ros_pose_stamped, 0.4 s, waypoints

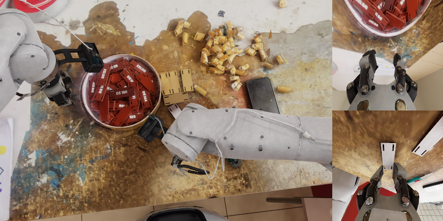R 354 -40 19, 0 0 -100, 76 -65 0, 26. L 513 250 146, -1 0 -100, -94 -33 1, 45. Camera 239 27 820, 29 -3 -96, -12 -99 0
right_pose: {position: {x: 0.3540, y: -0.0398, z: 0.0193}, orientation: {x: 0.907, y: 0.420, z: -0.001, w: 0.001}}
right_gripper: {position: 0.0260}
left_pose: {position: {x: 0.5128, y: 0.2503, z: 0.1458}, orientation: {x: 0.816, y: -0.578, z: -0.001, w: 0.003}}
left_gripper: {position: 0.0455}

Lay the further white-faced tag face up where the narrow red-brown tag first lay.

right_pose: {position: {x: 0.3544, y: -0.0392, z: 0.0199}, orientation: {x: 0.907, y: 0.421, z: 0.000, w: 0.001}}
right_gripper: {position: 0.0458}
left_pose: {position: {x: 0.5129, y: 0.2502, z: 0.1459}, orientation: {x: 0.816, y: -0.578, z: -0.001, w: 0.003}}
left_gripper: {position: 0.0459}
